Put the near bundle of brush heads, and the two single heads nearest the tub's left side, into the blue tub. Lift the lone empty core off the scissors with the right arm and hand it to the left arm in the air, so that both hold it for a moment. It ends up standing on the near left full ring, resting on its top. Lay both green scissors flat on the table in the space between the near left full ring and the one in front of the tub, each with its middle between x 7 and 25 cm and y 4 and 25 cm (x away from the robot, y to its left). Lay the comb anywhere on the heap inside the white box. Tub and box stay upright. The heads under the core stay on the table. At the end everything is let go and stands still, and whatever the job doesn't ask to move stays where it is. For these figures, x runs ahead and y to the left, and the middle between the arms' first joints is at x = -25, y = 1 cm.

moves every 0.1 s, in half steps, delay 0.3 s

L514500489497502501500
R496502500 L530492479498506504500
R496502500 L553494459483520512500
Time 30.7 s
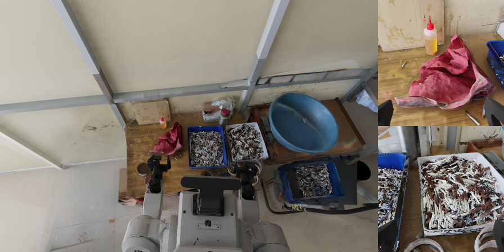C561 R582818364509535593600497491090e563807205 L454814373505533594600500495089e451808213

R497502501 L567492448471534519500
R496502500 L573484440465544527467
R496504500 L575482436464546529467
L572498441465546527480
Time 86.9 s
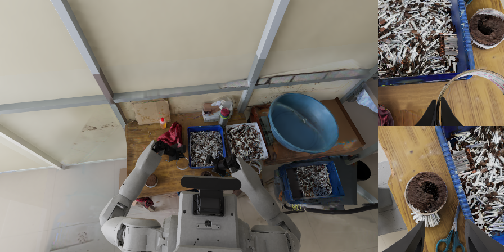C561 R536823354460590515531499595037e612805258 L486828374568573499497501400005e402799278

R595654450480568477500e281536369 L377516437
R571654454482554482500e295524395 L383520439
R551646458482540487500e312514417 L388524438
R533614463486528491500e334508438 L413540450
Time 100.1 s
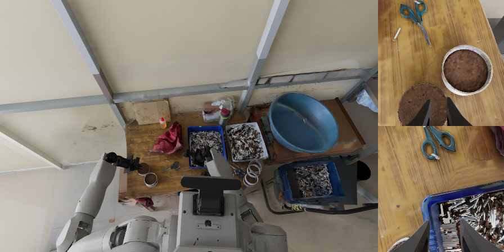C561 R507830368460591509519499598028e576814272 L422831357568574497495501400015e372775252

R630506489494522488500
R631506490495522491500
R637502497500524496500
R632504497503524499500
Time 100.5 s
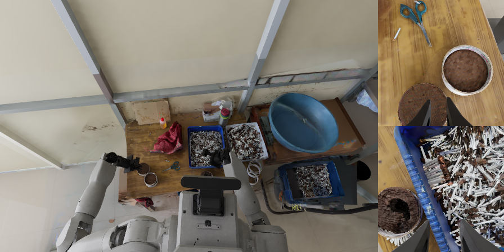C561 R534831367464592515536499593028e588814262 L422831357568574497495501400015e372775252

R619512488499522502500
R592530489495520497500e532490466
R571544492492518489500e525492481
R542574491488518488500
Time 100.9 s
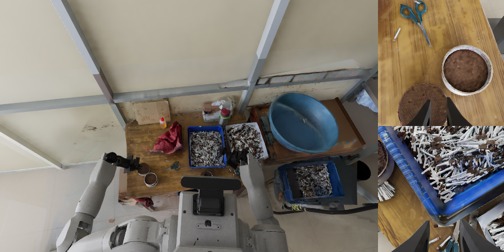C561 R561830367469593520552498586028e598812255 L422831357568574497495501400015e372775252

R523588498490520489500
R503582495494514495500
R488564492496506500500
R491532496e453514491
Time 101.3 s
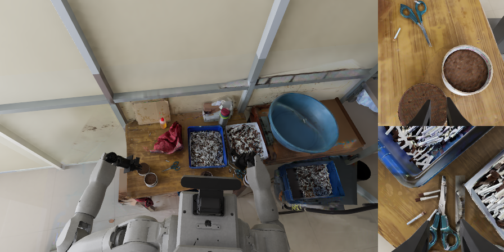C561 R575839367478595520563498578028e600811251 L422831357568574497495501400015e372775252

R496510500e466510497
R495502502
R492500498
hold
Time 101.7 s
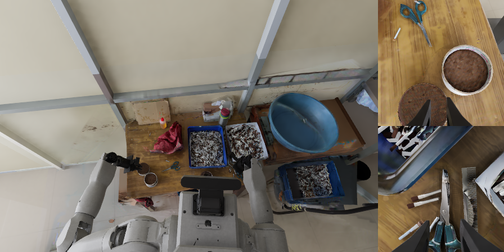C561 R575850365481596518567499574028e594813249 L422831357568574497495501400015e372775252

hold
hold
hold
R498514499
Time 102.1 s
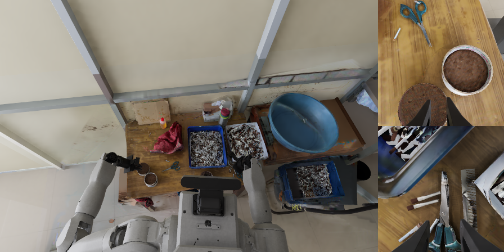C561 R574850366480596519567499574028e592813249 L422831357568574497495501400015e372775252

R497528496500498500500
R495534496
R495536496499498502500e455510492
R497532496e450510494
R492528498
R487516496
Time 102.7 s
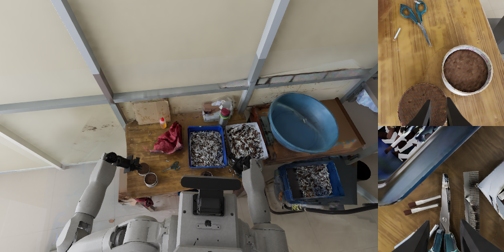C561 R574854366480596519565498576028e589814248 L422831357568574497495501400015e372775252

R498508499
R503502499500500500471
R502502501500500500471
R502502501500500500485
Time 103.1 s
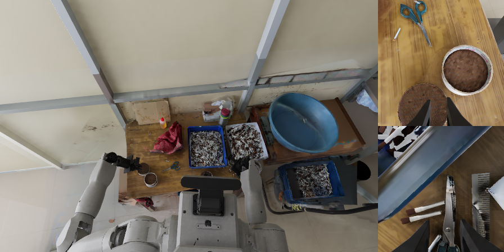C561 R573858365480596518565499576028e583815248 L422831357568574497495501400015e372775252

R502502501500500500488
R503502499500500500488
R502502501500500500488
R502492501
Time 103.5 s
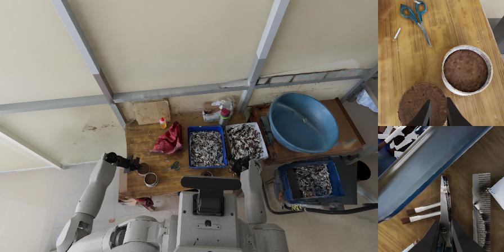C561 R573858365479596518565499576012e583815248 L422831357568574497495501400015e372775252

R502480501
R499470506500518500490e463506504
R497464516501536498490e429510508
R483466523501548503490
R464472520501544507490
R480480515503526504490e415504515
R491488509502512501490e446502510
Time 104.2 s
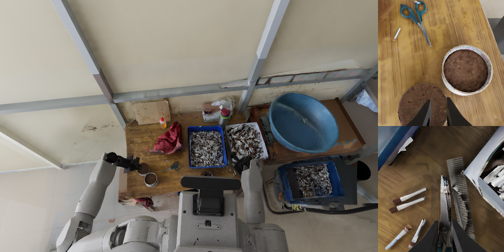C561 R577854366486597521577498564012e577816248 L422831357568574497495501400015e372775252

R485494504
R496496503
R501496503
R499496502
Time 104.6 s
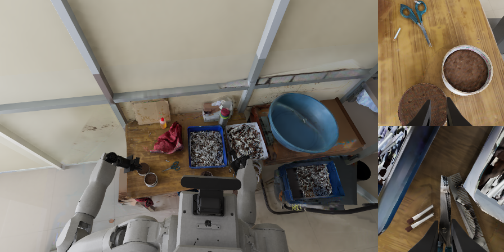C561 R573852368487596523586499552012e565817250 L422831357568574497495501400015e372775252

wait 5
R500478500510498507490
R499458502519496511490
R496422500520484514490e480500491
R486404493515472514490e508500502
R464410492516468512490
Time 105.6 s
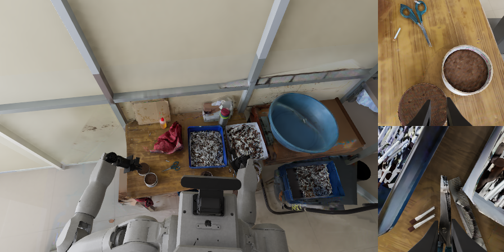C561 R573848370484595528585499552012e564817250 L422831357568574497495501400015e372775252

R455428492515468510490
R418464476509466509490
R386486465506464510490
R366502456504462506490e515498463
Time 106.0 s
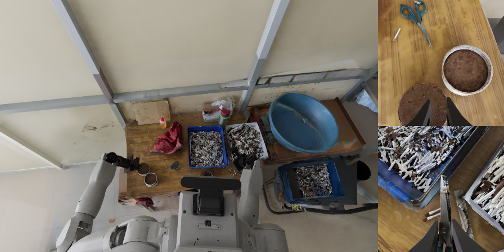C561 R569831368470589535575499567012e564817249 L422831357568574497495501400015e372775252

R361506453500462504490e527498471
R373506455498462499490
R385504463502466496490
R373500464503464499490
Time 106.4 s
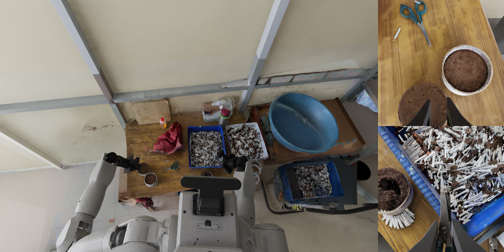C561 R544827362456585528554500584012e563817245 L422831357568574497495501400015e372775252

R363498461501462503490e513502524
R369498464500462500490e518502537
R377502465501462498490
R390506474501466494490
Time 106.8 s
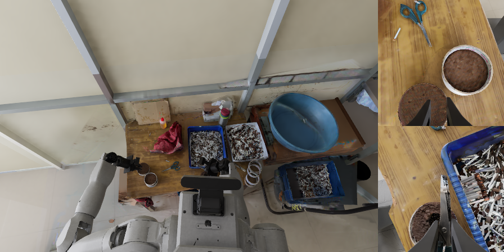C561 R518828353451586516531500595012e565817244 L422831357568574497495501400015e372775252

R387508472500466491490e494500564
R408530478501466489490e508498566
R445552494502468486490
R492596507502470481490
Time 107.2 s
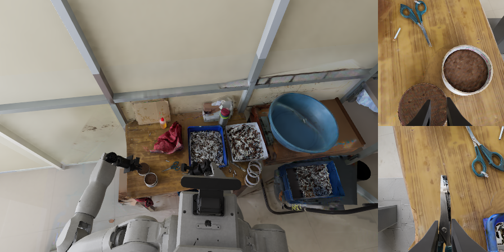C561 R493829345451587503506500600012e565817252 L422831357568574497495501400015e372775252

R501620503502468481490
R503606499501476483490e538494540
R504584500501486483490e540494541
R512552512504494482490
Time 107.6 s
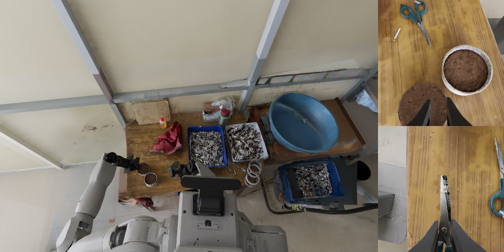C561 R482841344460591494482498598012e566816262 L422831357568574497495501400015e372775252

R515536529508502484490
R501516512504502491490
R495506497e506498510
R496502498500500500517e507498508
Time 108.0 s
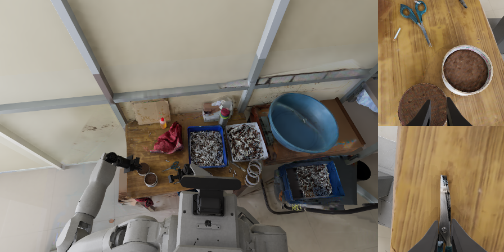C561 R484857344472596492473500596012e571815268 L422831357568574497495501400015e372775252

R499502497499498502517
R505502504500500500515
R503502504
hold
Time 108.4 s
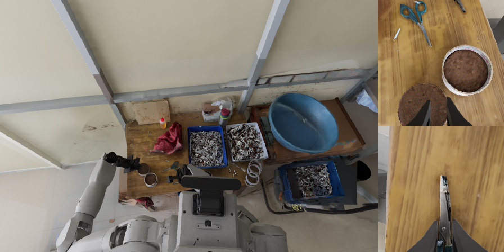C561 R482858343474596492472500596020e571815270 L422831357568574497495501400015e372775252

hold
hold
hold
hold
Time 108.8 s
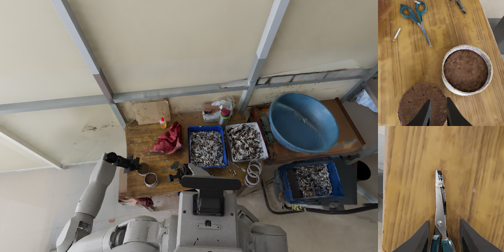C561 R483858344474596493473500596028e571815270 L422831357568574497495501400015e372775252

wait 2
R503482499
R506464501
R528436507501506498500
R546418515502514496500e556486536
R572412521500522500500e577484530
R594416531501524503500
R614446535500528504500
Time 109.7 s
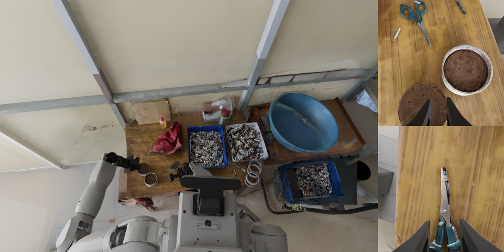C561 R485850344474596492475501597028e575814272 L422831357568574497495501400015e372775252

R620476522497526505500
R629500513496526500500e591482468
R634510513495526491500e595474477
R641508521497526488500
